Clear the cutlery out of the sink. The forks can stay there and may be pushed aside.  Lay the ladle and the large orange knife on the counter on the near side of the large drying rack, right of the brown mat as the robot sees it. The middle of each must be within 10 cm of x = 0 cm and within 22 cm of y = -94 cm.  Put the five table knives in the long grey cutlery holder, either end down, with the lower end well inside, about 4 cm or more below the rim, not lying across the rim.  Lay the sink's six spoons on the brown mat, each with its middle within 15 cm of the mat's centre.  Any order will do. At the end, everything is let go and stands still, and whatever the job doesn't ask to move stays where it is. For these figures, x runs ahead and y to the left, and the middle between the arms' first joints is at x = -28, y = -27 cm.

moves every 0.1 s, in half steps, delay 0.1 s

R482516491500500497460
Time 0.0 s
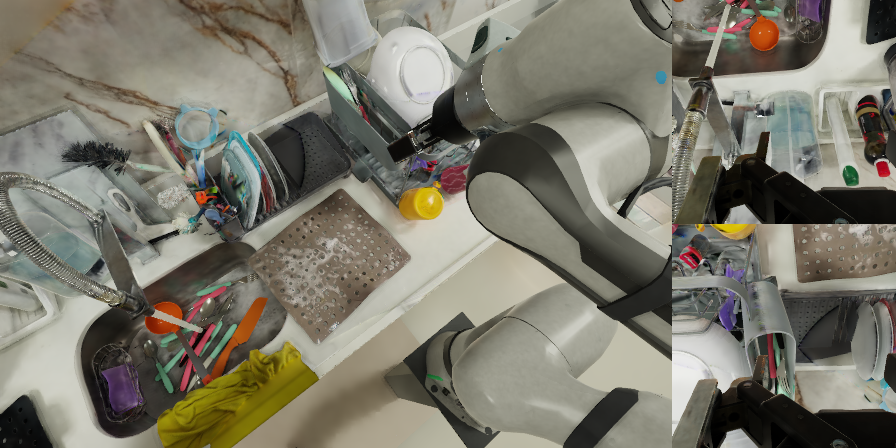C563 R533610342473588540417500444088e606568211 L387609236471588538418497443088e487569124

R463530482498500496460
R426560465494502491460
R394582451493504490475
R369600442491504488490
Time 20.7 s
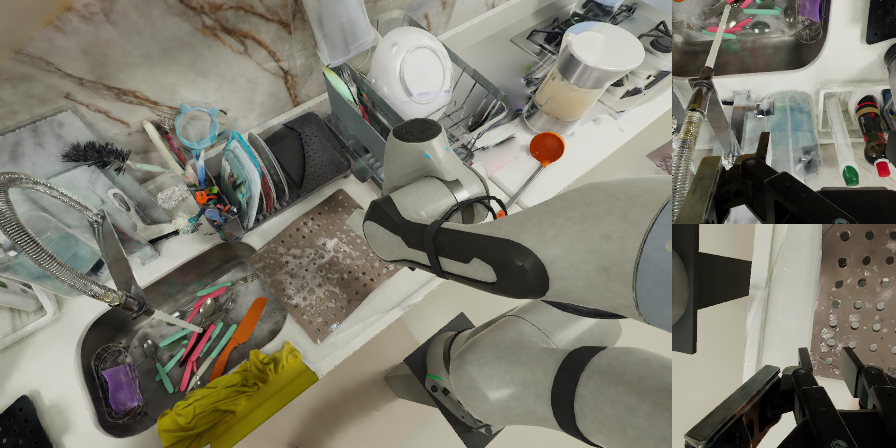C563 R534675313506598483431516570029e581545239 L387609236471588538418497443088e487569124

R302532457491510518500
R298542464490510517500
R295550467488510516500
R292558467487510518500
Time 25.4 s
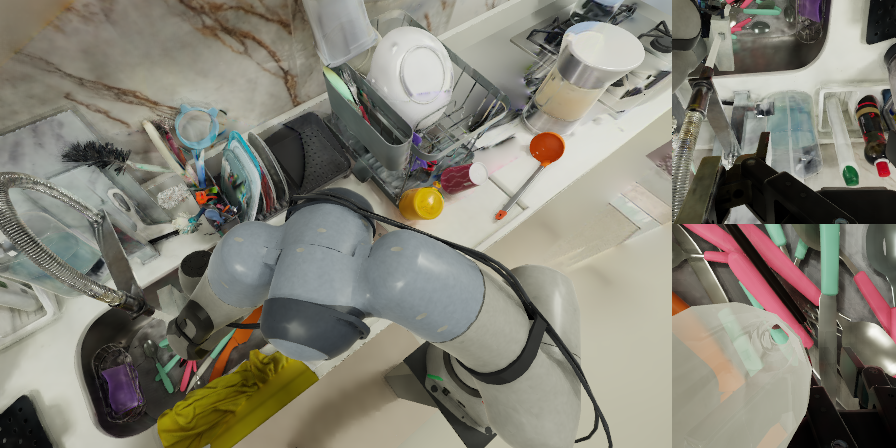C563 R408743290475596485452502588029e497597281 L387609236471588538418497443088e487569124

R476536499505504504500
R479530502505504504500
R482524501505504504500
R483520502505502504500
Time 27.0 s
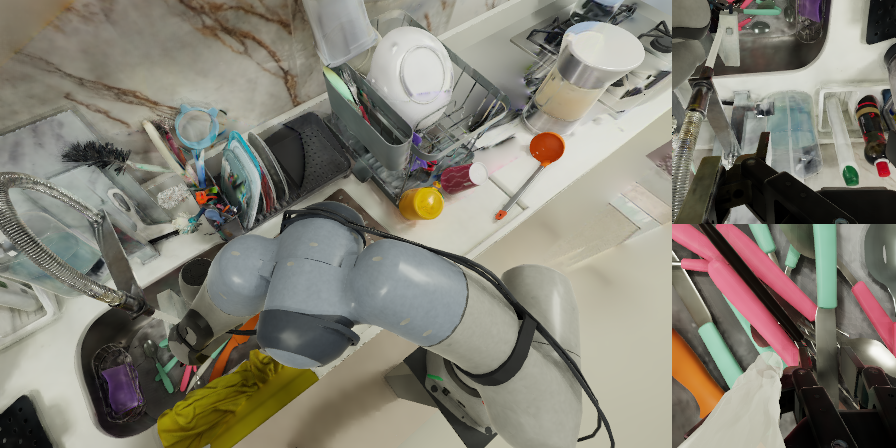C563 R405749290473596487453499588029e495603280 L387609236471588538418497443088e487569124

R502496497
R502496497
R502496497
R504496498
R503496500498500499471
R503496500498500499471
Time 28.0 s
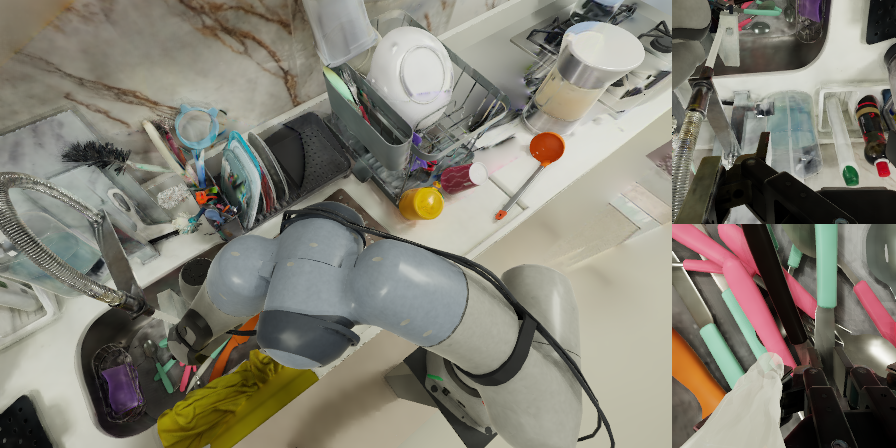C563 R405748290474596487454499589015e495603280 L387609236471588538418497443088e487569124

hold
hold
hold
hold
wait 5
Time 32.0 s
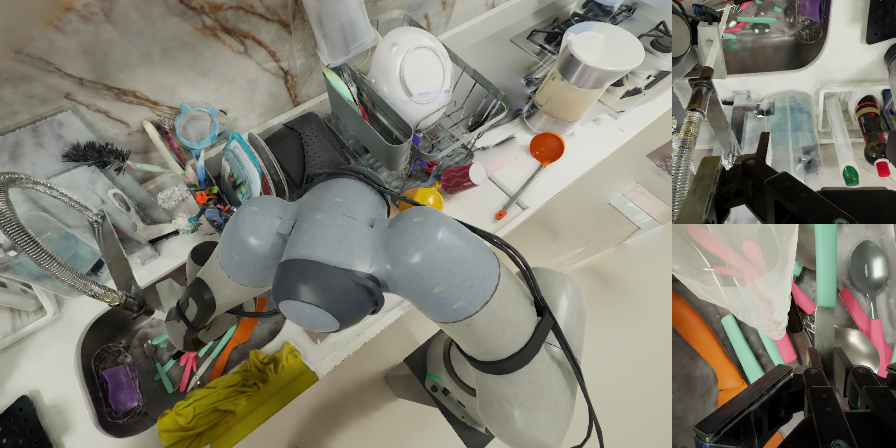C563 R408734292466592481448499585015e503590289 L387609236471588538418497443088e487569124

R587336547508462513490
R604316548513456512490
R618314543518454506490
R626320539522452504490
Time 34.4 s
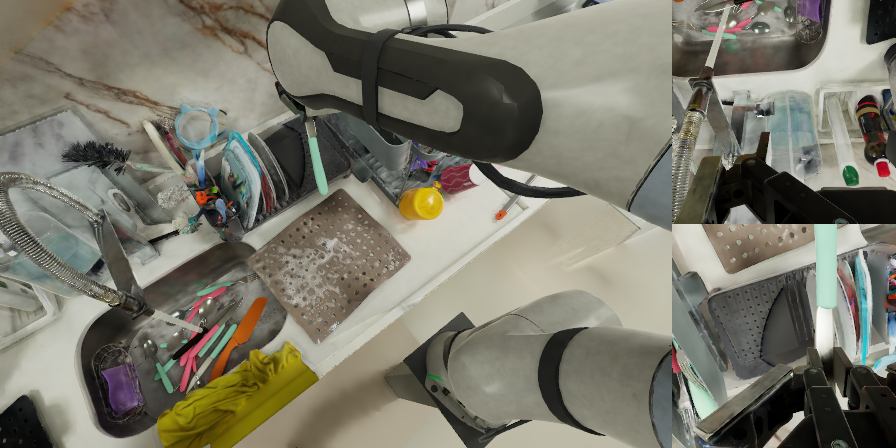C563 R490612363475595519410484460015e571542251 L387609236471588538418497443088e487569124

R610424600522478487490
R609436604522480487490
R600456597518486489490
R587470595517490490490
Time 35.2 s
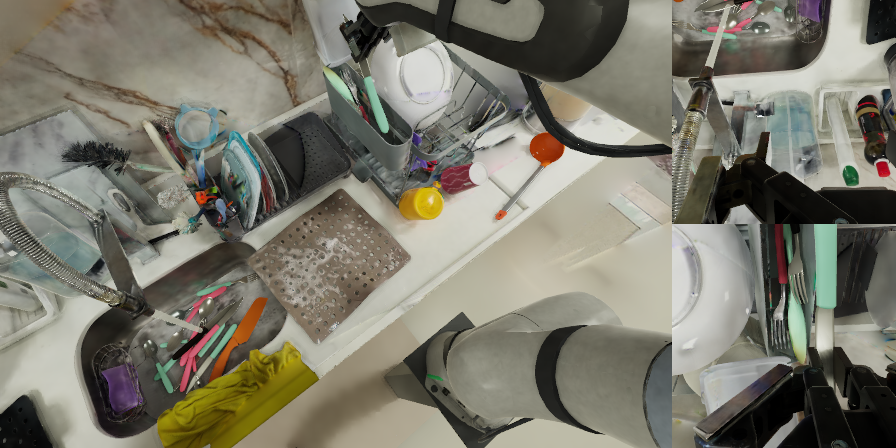C563 R512600386474592531419497442015e574542254 L387609236471588538418497443088e487569124

R520490527503502492490
R518488523502504494490
R519488522502504494490
R517488520502506494490
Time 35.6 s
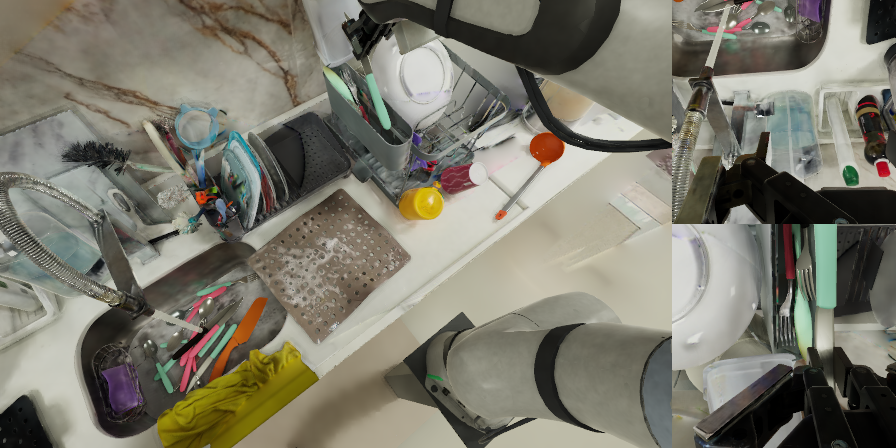C563 R513600388474591532420498440015e573542255 L387609236471588538418497443088e487569124

R515492516501506496490
R508496509
hold
hold
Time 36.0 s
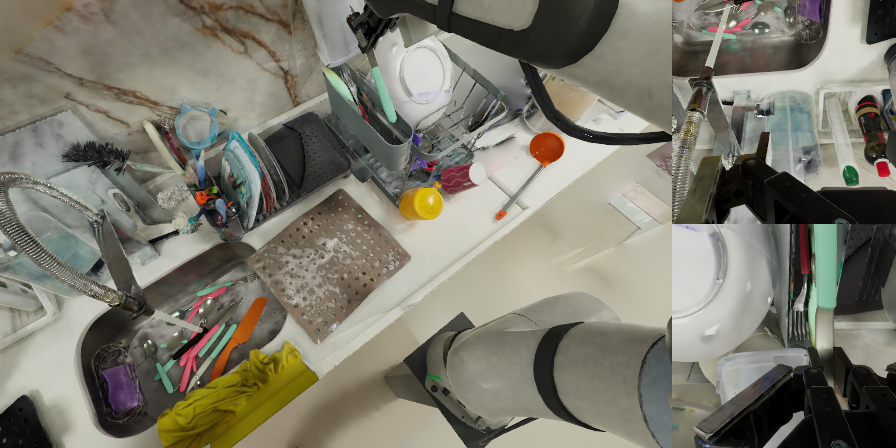C563 R515599391477591533419501441015e573542257 L387609236471588538418497443088e487569124

R496500495
R496498495
R498498496
hold
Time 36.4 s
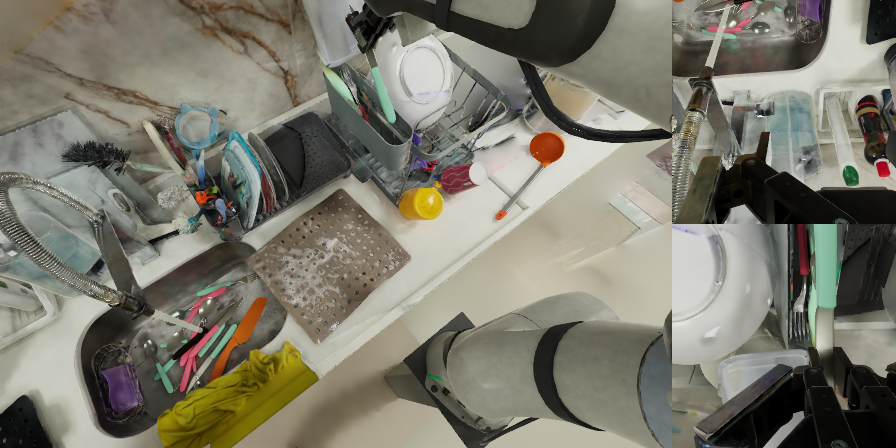C563 R515599390477592533418500443015e573542257 L387609236471588538418497443088e487569124

hold
hold
R503524492
R507548488
R512584481
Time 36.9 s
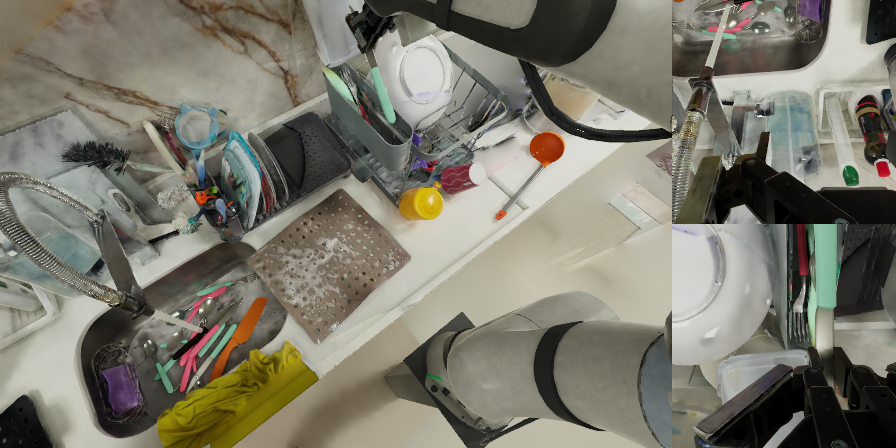C563 R515600390477592532418500443015e573542257 L387609236471588538418497443088e487569124

R515610476
R518618473
R520616470
R516590472506496502490
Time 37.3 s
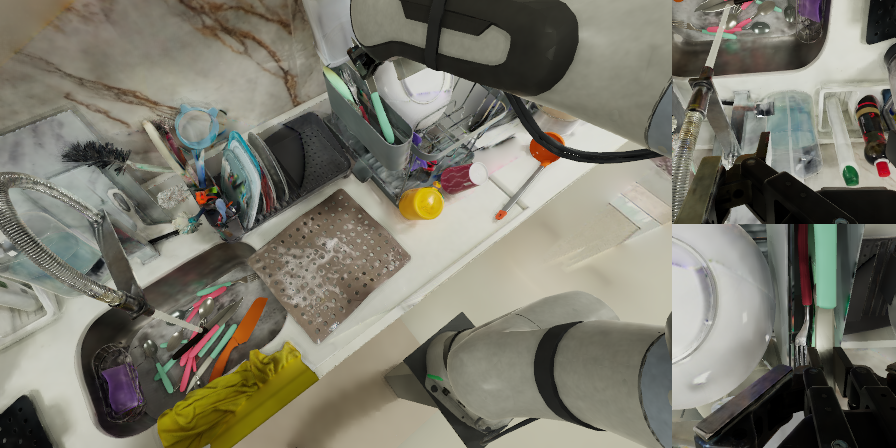C563 R517614388479593531417500444015e573542257 L387609236471588538418497443088e487569124

R515568474506496502490
R512548477506494502490
R513538480506494502490
R509524484505494504490
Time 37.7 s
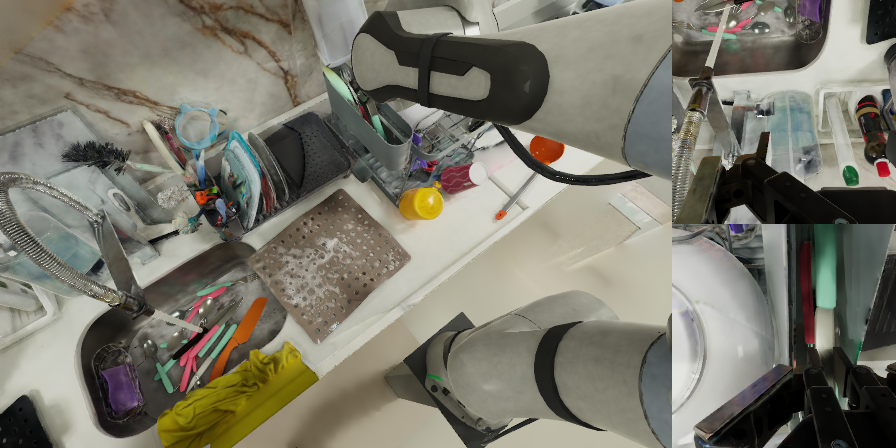C563 R518626386479593531417500444015e573542257 L387609236471588538418497443088e487569124

R510512487505496504490
R506504489505496504490
R504500488505496504490
R503500490505496504490
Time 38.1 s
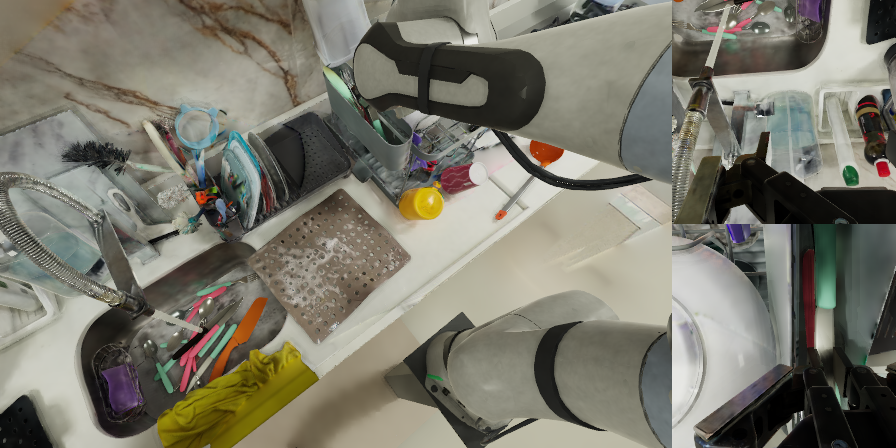C563 R519628386479593531417500444015e574542257 L387609236471588538418497443088e487569124

R503500490505496504490
R504500488505496504490
R504498488504496505490
R503496490
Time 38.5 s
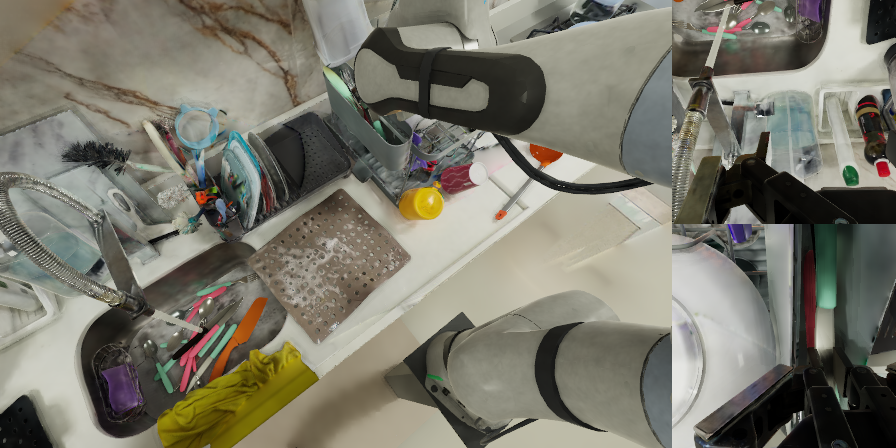C563 R519629385479592532418501443015e574542256 L387609236471588538418497443088e487569124

R502496494
hold
hold
R494502501
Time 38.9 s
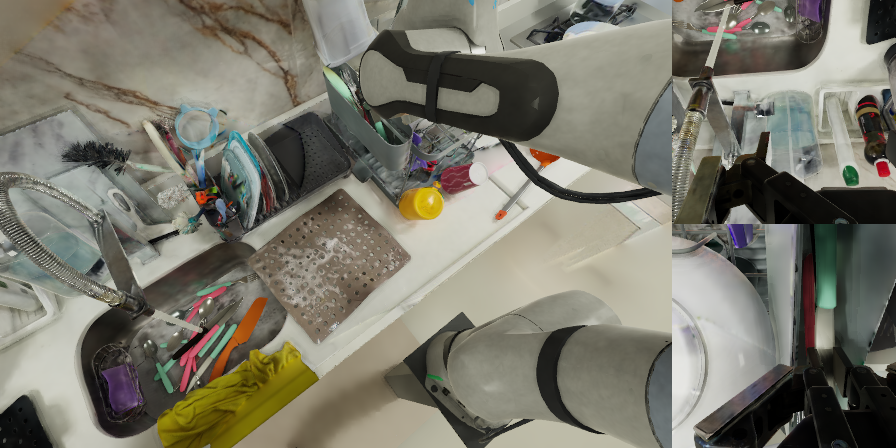C563 R520628384477591533419501442015e575542254 L387609236471588538418497443088e487569124

R496502502
R496502502
R496502502
R496502502
R496502502
R496502502
R496502502
R496502502498502499514
R496502502498502499514
R496502502498502499514
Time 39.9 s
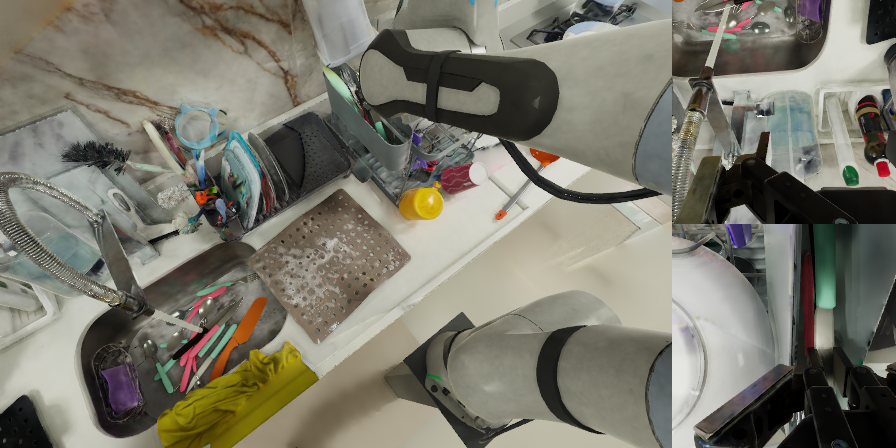C563 R520628384476591533419500442020e575542254 L387609236471588538418497443088e487569124

R498502503498502499505
R505502506
R505500506
R505500506
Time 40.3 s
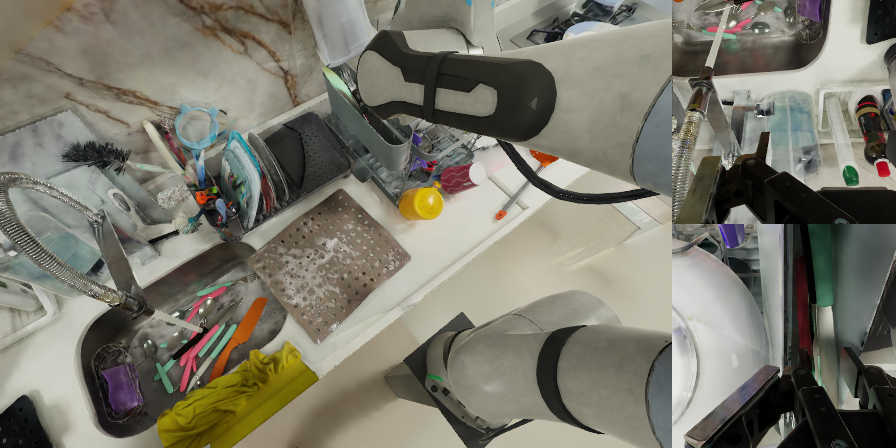C563 R519628383476591533419500442029e575542254 L387609236471588538418497443088e487569124

R505498506
R505498506
R506498505
R508500503
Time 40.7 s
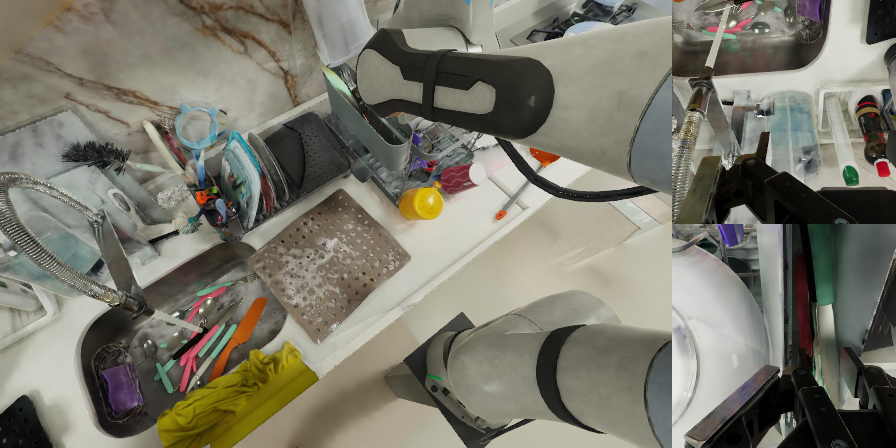C563 R518628384476592532418499442029e575542255 L387609236471588538418497443088e487569124

R510480497
R512460491
R512434484502498497500
R515414476502496497500
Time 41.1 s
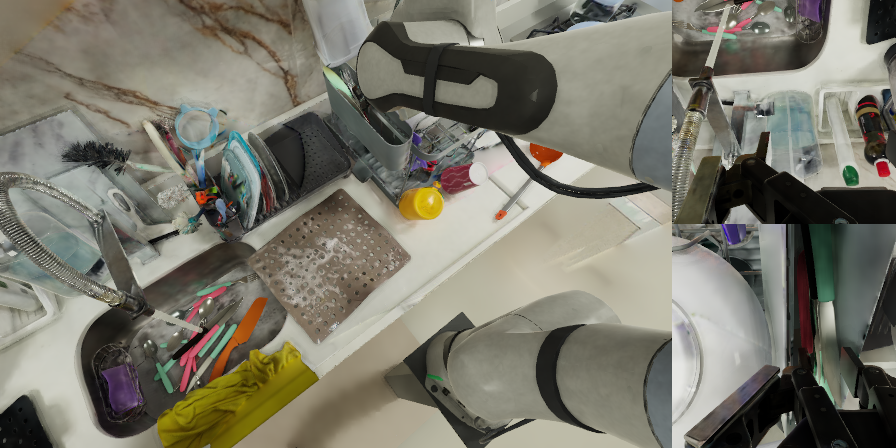C563 R519626384476592532418499442029e575542255 L387609236471588538418497443088e487569124

R498436446503482492500
R480466420504468488500
R451514386504446481500
R427550363505428476500
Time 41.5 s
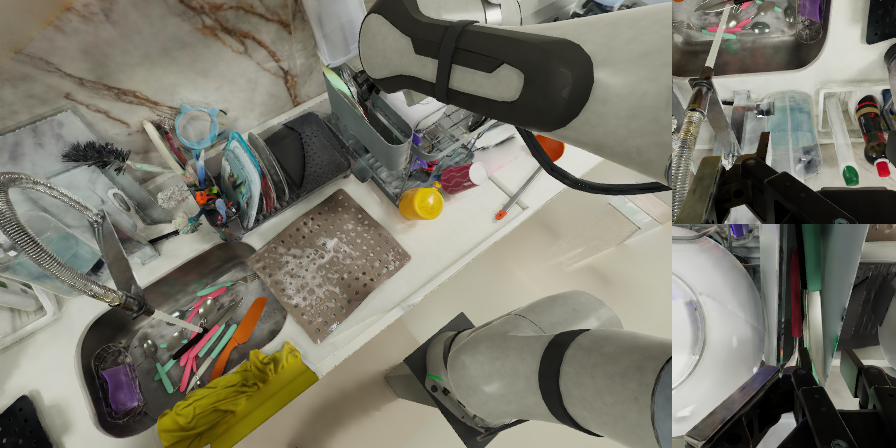C563 R517618380477593529423501436029e576542251 L387609236471588538418497443088e487569124

R414576348504418475500
R413586343502414477500
R416588345504414478500
R420586350503414480500
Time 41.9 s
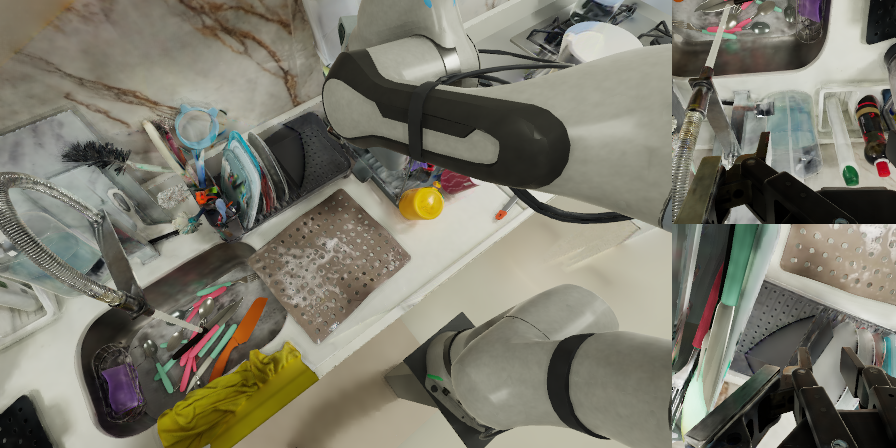C563 R502629360479596519453507412029e578543248 L387609236471588538418497443088e487569124

R419584355503416482500
R417586361504416485500
R413590365501416488500
R407596371500418490500
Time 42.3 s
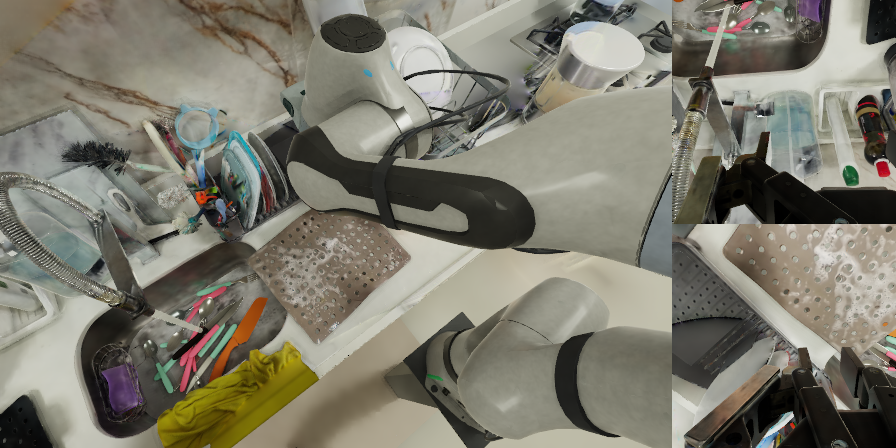C563 R489642338483598510493509401029e579543250 L387609236471588538418497443088e487569124

R401602376499420494500
R395604377498422496500
R392606377500424500500
R391606376500428503500
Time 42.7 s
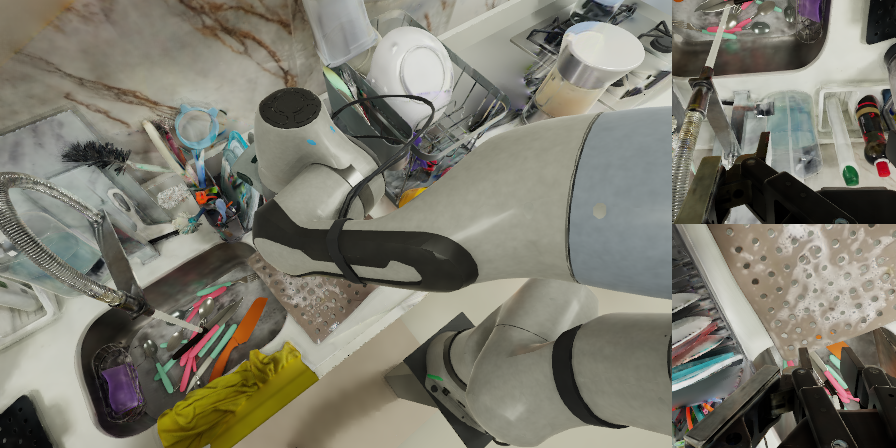C563 R474655319487599504533508406029e573542256 L387609236471588538418497443088e487569124

R391604379502432507500
R393602383504436508500
R397594393506442509500
R401588401507448510500
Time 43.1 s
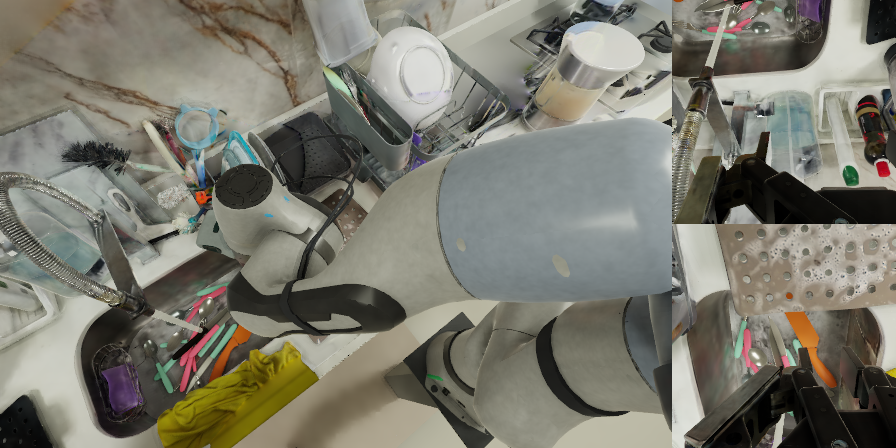C563 R459671301485599501562510422029e560543262 L387609236471588538418497443088e487569124

R407580413509454512500
R413576423512458511500
R420572433513464510500
R424568438513470510500
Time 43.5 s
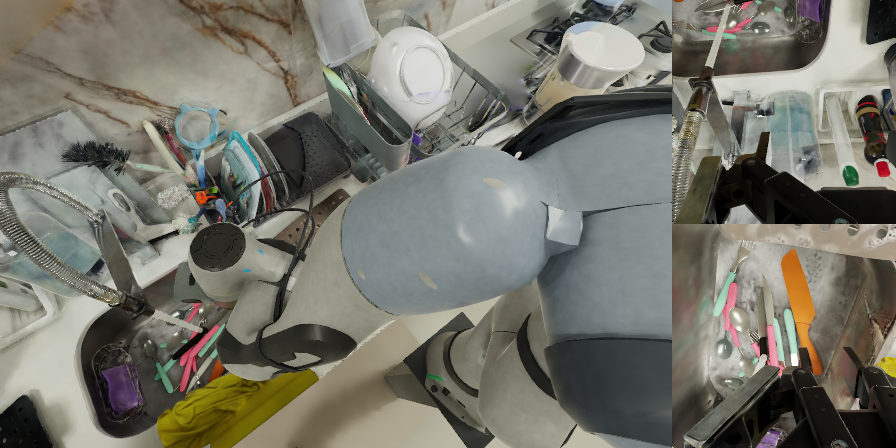C563 R446683287481598501577516438029e545547267 L387609236471588538418497443088e487569124

R424564441511478508500
R425562447511482508500
R424562451511486508500
R423562453508488509500
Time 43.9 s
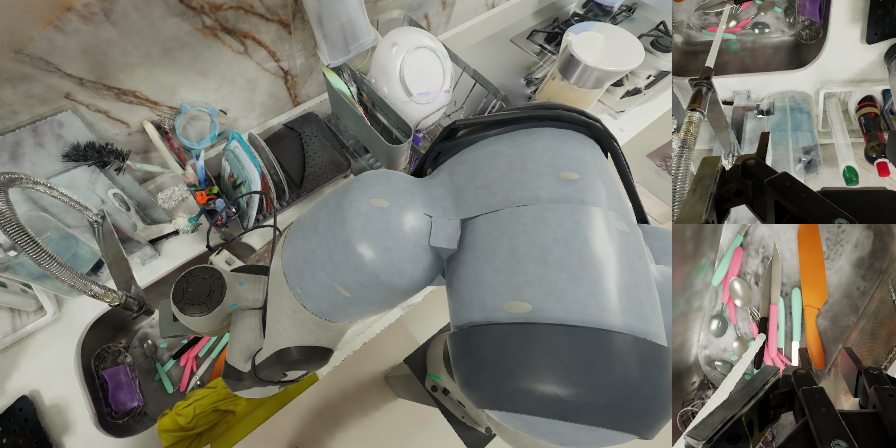C563 R435693279478597504583521448029e533552269 L387609236471588538418497443088e487569124

R421562456508492509500
R418562459508496509500
R418562463510500507500
R414564465508504506500
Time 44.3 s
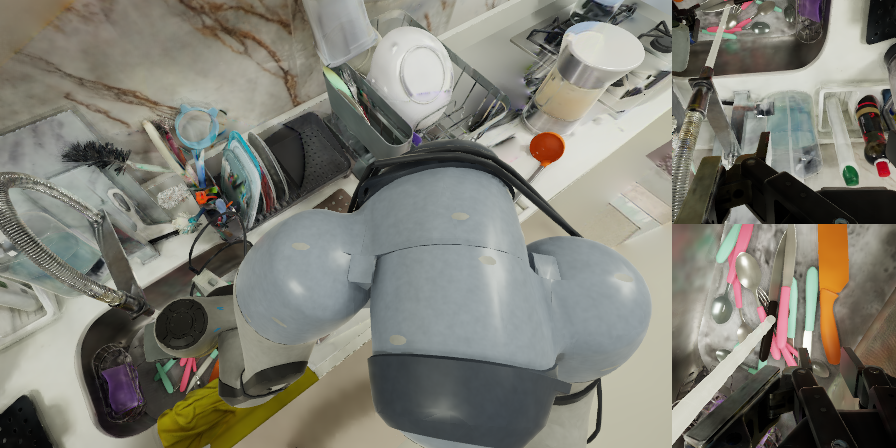C563 R425702273476597507583525450029e521560266 L387609236471588538418497443088e487569124

R411564469507508508500
R410564473505510506500
R411564479505512506500
R412564481505514504500
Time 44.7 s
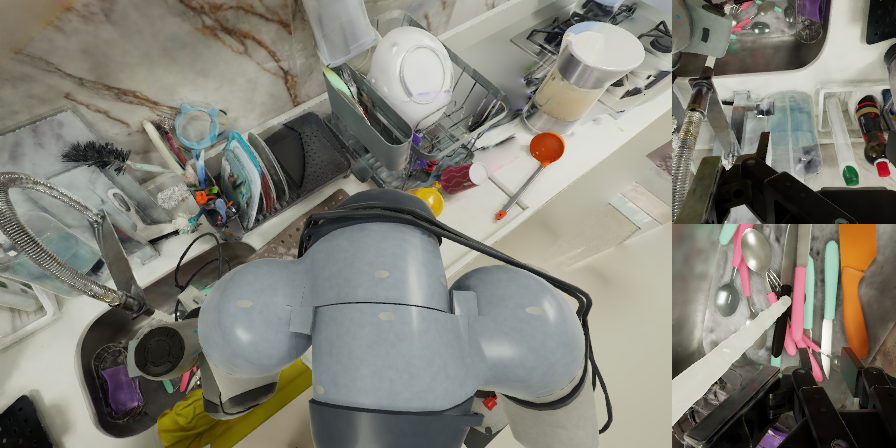C563 R413712268475596511580527446029e510571261 L387609236471588538418497443088e487569124

R412566484502516501500
R412566484500518497500
R418562486496518495500
R425558484492518494500
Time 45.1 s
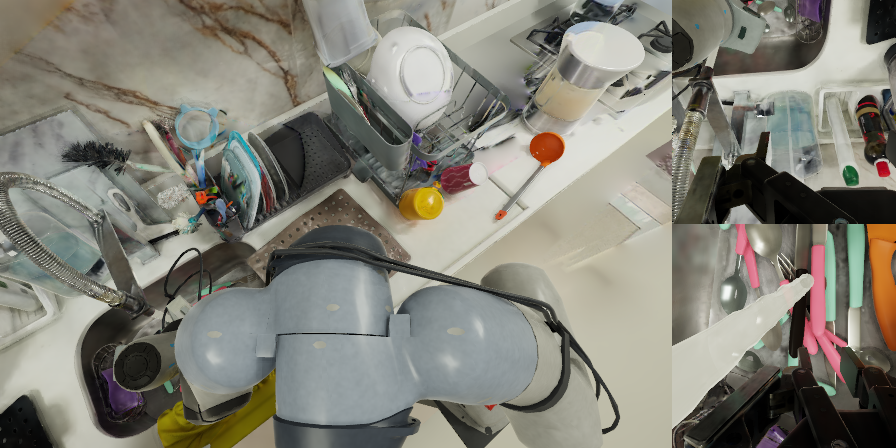C563 R402722267477596514575527439029e501583259 L387609236471588538418497443088e487569124

R439548482490514493500
R452540484488512493500
R467524488489508494500
R480510490491504498500
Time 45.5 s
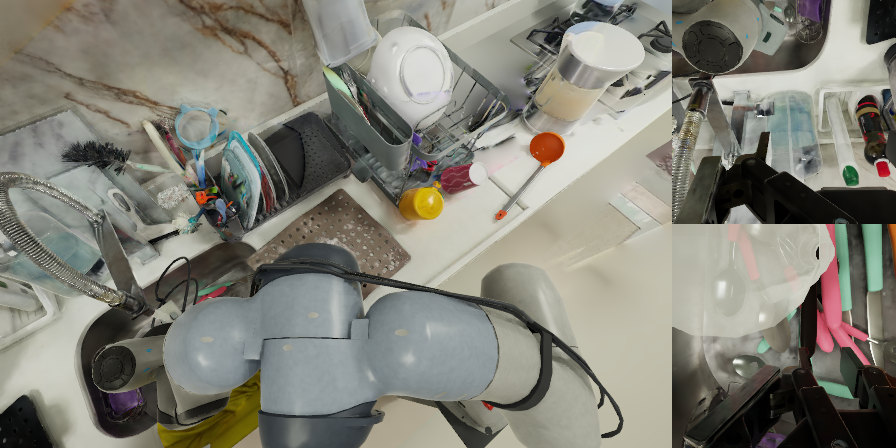C563 R394730266482598513571522433029e496593259 L387609236471588538418497443088e487569124

R488500489493500500500
R495496486
R498494483
R500494483
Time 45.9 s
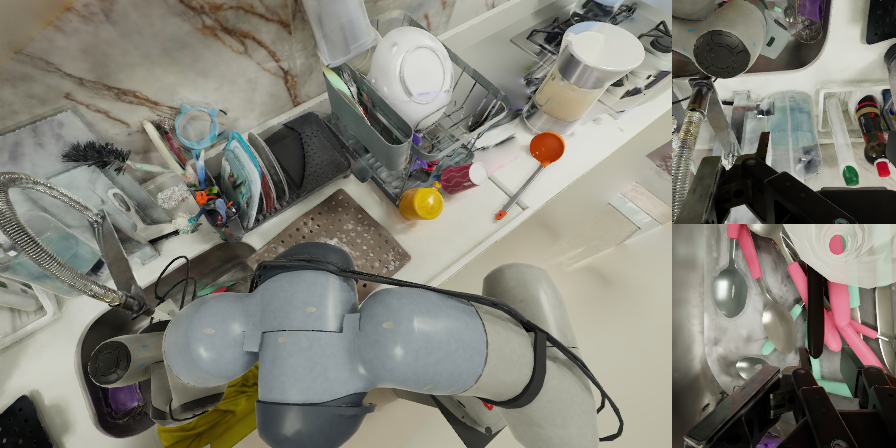C563 R392731267483598512569520431029e494596261 L387609236471588538418497443088e487569124

R501494486
R502496494
R501496498
R502496501
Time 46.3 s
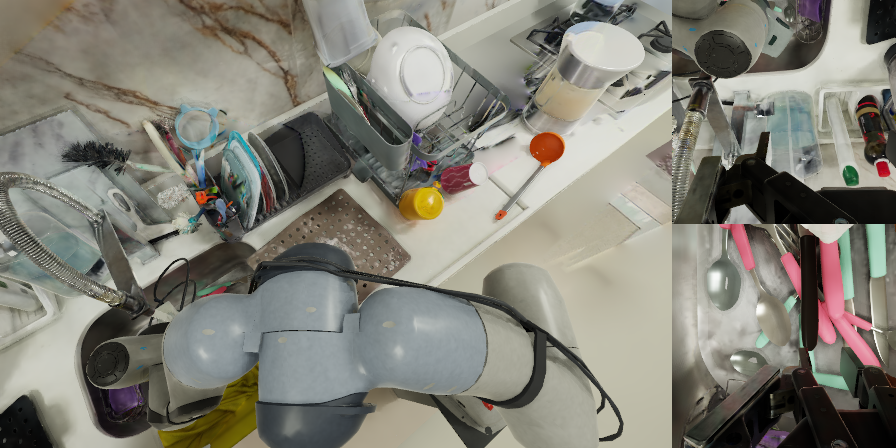C563 R392731265483598510570519431029e494596261 L387609236471588538418497443088e487569124

R502496501
R502496501
R503496500
R503496500
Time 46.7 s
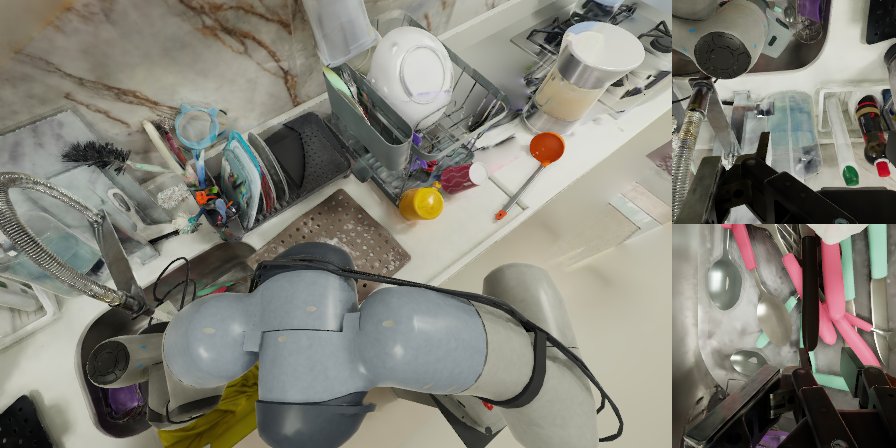C563 R392731265483598510570519432029e494596261 L387609236471588538418497443088e487569124

R503496500
R503496500
R503496500
R503496500
R504498501
R504500501
R504500501
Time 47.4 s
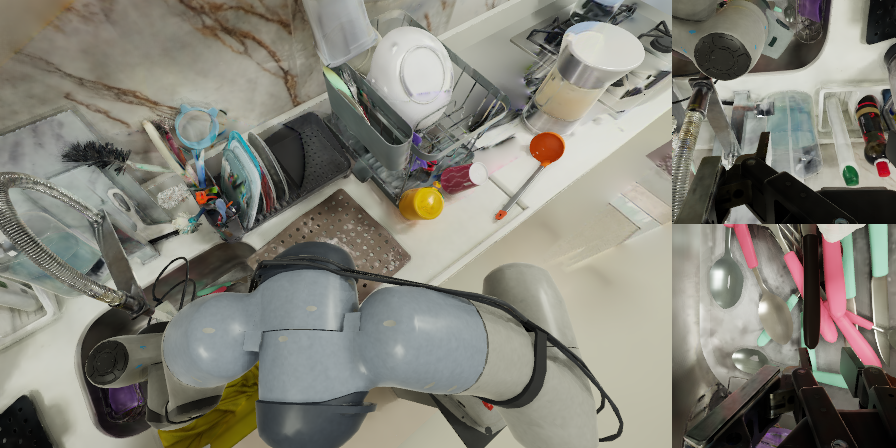C563 R391730265483598510570519432029e495596261 L387609236471588538418497443088e487569124

R506500499
R499522504501498498500
R492544507501496498500
R483566510
R474588511
R468586509
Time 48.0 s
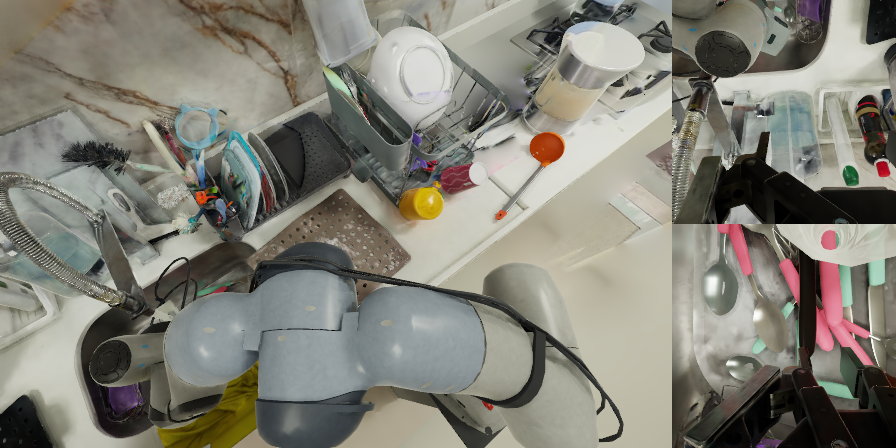C563 R393734266485598510571518432029e494598261 L387609236471588538418497443088e487569124

R465576506
R464562505501496506500
R463548502501496506500
R466542502500498507500
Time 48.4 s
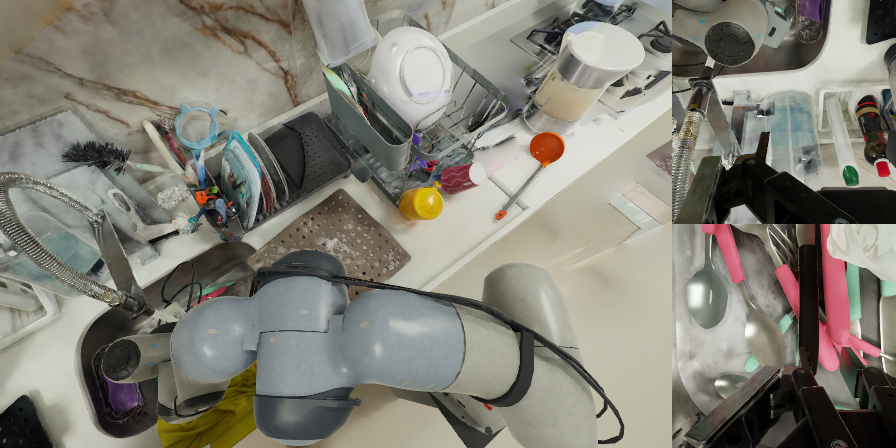C563 R392743267486598510572517433029e492606262 L387609236471588538418497443088e487569124

R468540503500498507500
R472536501501498506500
R472530501501498506500
R474524501501498506500
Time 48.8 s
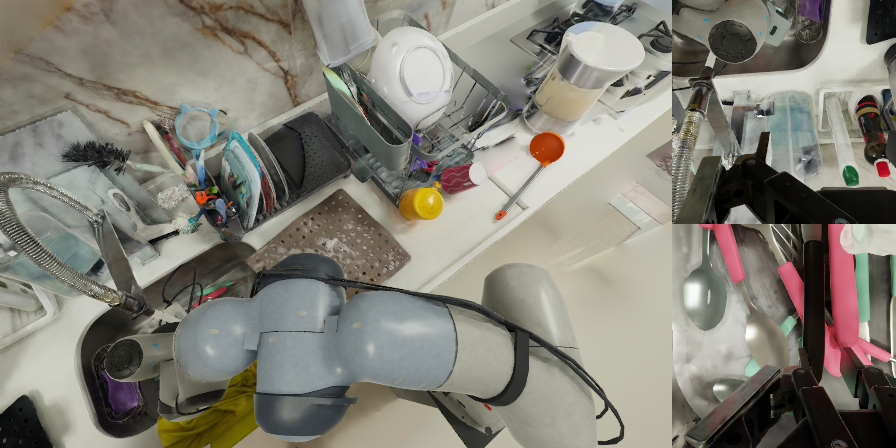C563 R391745267485598510572517433029e491609262 L387609236471588538418497443088e487569124

R476520499501498506500
R478518499
R478518499
R480518500
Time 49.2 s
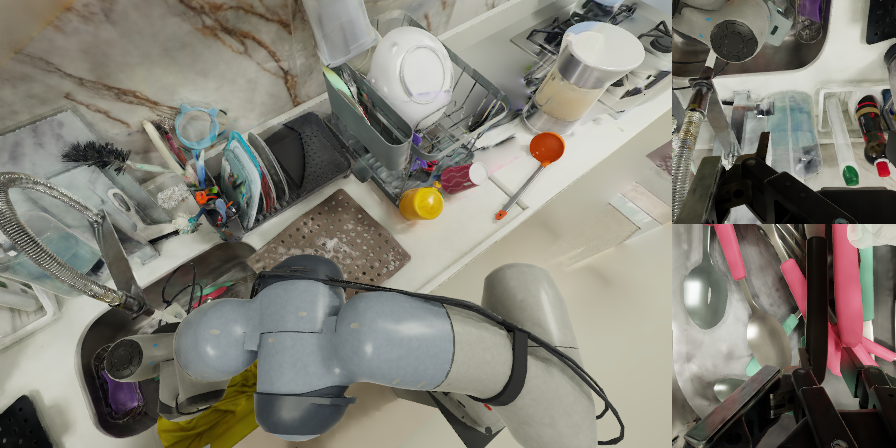C563 R390746267485598510572518433029e491610262 L387609236471588538418497443088e487569124

R483514500
R487508500
R494502501
R499496502
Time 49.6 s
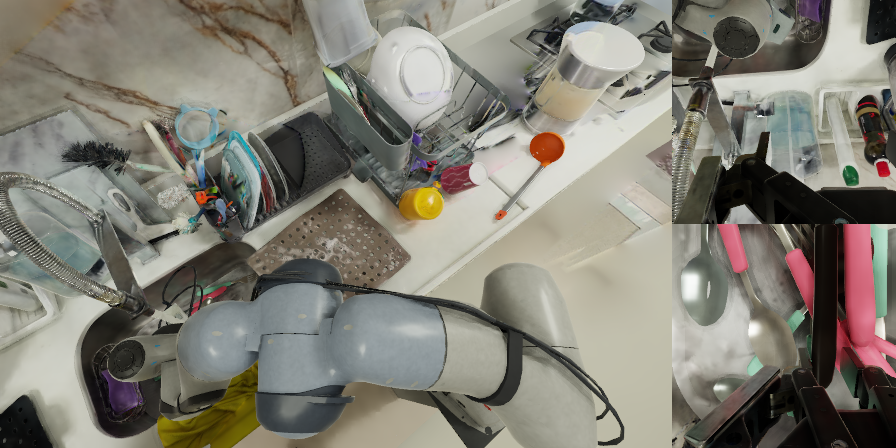C563 R388749267483598509572519433029e491614262 L387609236471588538418497443088e487569124

R502492501
R503494502
R504494501
R504494501
R504494501
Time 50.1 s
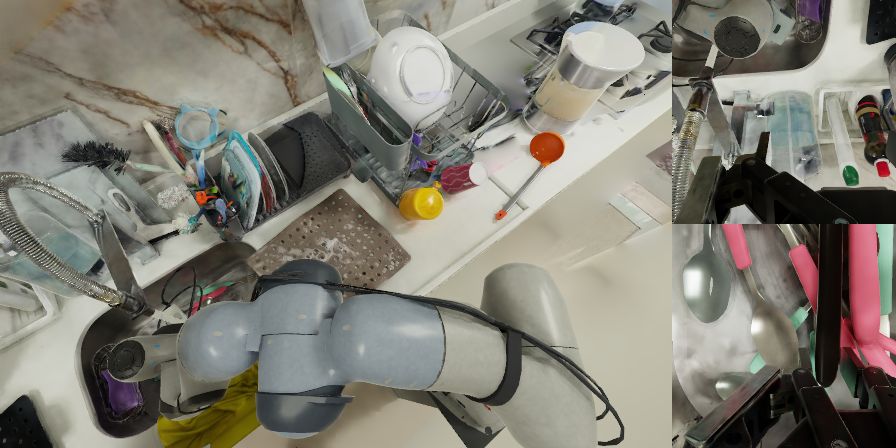C563 R388749267483598510572519433029e490614262 L387609236471588538418497443088e487569124

R504494501
R504494501
R504494501
R506496502500502500471
